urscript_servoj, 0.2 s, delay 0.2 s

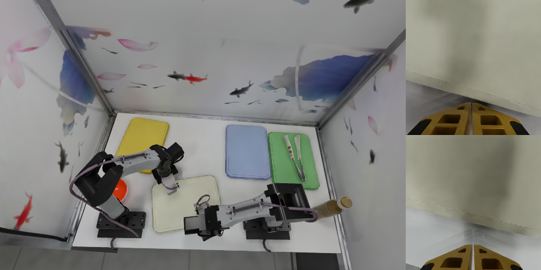R joints 97 90 48 -47 -1 71, -33 -67 28, -2 1 -100, 44 -90 -2, 0. L joints -43 95 50 -46 1 107, 188 134 16, -2 1 -100, -49 87 2, 0. Camera -136 -27 979, 51 0 -86, 1 -100 1
servoj([1.6857, 1.5756, 0.8317, -0.8178, -0.0091, 1.2378]) # right
rq_move(255) # right
servoj([-0.7570, 1.6664, 0.8808, -0.8042, 0.0139, 1.8755]) # left
rq_move(255) # left

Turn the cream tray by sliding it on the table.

servoj([1.6814, 1.5731, 0.7995, -0.8049, -0.0019, 1.2439]) # right
servoj([-0.7448, 1.6586, 0.8763, -0.8005, -0.0025, 1.8740]) # left
